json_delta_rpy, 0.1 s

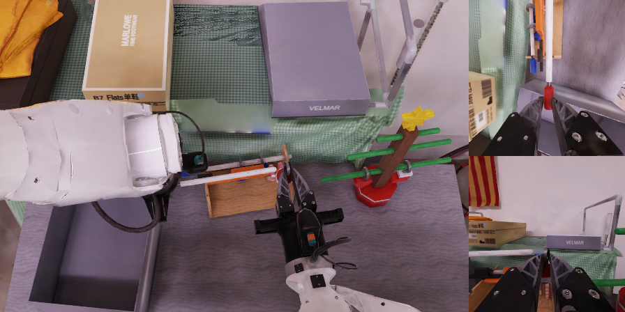R 396 -86 46, 99 17 0, 17 -99 0, 9. L 365 134 64, 21 3 -98, -96 -18 -22, 16. Camera 24 3 876, 44 0 -90, 1 -100 0

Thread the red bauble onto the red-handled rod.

{"right": {"grip": 0.00}, "left": {"position": {"x": 0.8, "y": -2.9, "z": -0.3}, "grip": 0.00}}
